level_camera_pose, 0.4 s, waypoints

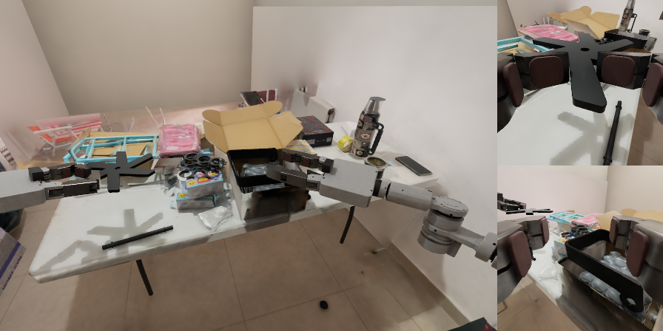R 103 410 641, -86 7 51, 52 3 86, 101. L -451 442 607, 62 27 73, 77 -2 -64, 5. Base. Camera 1364, 1 55 83, 100 -2 0
R526602410414507551552503586101 L387610402562527573577498436005 B500500500

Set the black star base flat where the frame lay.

R526602410415507551552503586101 L386645411564527572575497434001
